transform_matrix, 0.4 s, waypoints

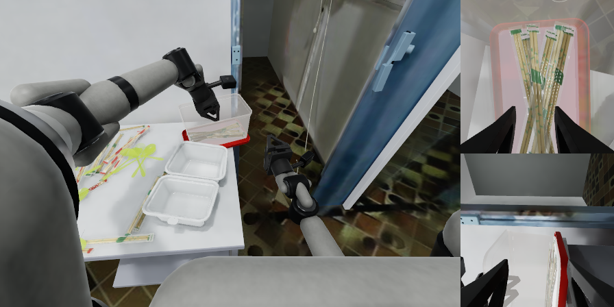R 565 -65 42, 97 23 6, 6 2 -100, 52. L 642 116 100, 18 -35 -92, -95 -30 -8, 35. Base. Camera 64 58 510, 70 1 -72, 1 -100 -1
right matrix: 0.232 0.058 0.971 0.565 -0.973 0.015 0.231 -0.065 -0.001 -0.998 0.060 0.042; gripper: 0.052
left matrix: 0.249 -0.951 0.185 0.642 -0.887 -0.301 -0.350 0.116 0.388 -0.077 -0.918 0.100; gripper: 0.035
base: 0.000 0.000 0.000

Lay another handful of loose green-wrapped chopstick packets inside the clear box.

right matrix: 0.227 0.068 0.971 0.565 -0.974 0.016 0.227 -0.065 -0.001 -0.998 0.070 0.042
left matrix: 0.218 -0.948 0.233 0.633 -0.889 -0.292 -0.353 0.121 0.402 -0.130 -0.906 0.180; gripper: 0.036
base: 0.000 0.000 -0.001
